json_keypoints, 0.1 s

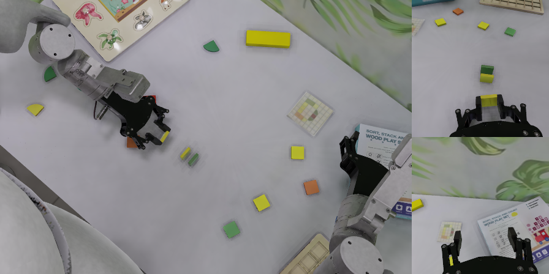R 462 -205 193, 80 16 -57, 17 -98 -3, 71. L 283 119 44, 7 -83 -56, -98 -16 12, 24. Camera 166 -95 1004, 17 14 -98, 63 -77 0
{"right": {"points": [366.0, -224.5, 261.8, 454.6, -160.6, 194.6, 470.3, -249.7, 191.5]}, "left": {"points": [274.8, 218.1, 111.4, 261.6, 115.3, 47.1, 304.6, 122.5, 41.7]}}

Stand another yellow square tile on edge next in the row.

{"left": {"points": [280.3, 215.9, 98.5, 267.7, 110.6, 39.5, 303.8, 114.5, 36.0]}}
